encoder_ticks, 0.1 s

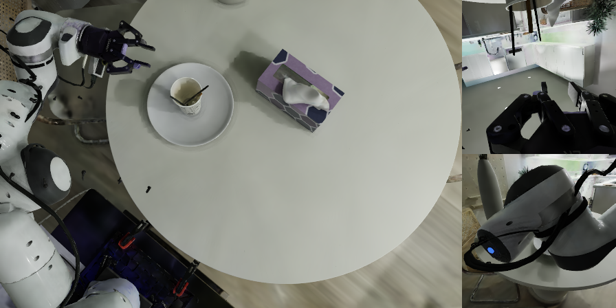R joints 59 56 -12 -69 -67 68 135, 578 296 302, 36 -93 7, 92 36 15, 40. Camera 380 -119 1321, 13 9 -99, 61 -79 0
2716,2687,1917,1257,1284,2817,3579,40

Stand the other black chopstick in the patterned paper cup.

2716,2685,1920,1254,1285,2818,3579,40
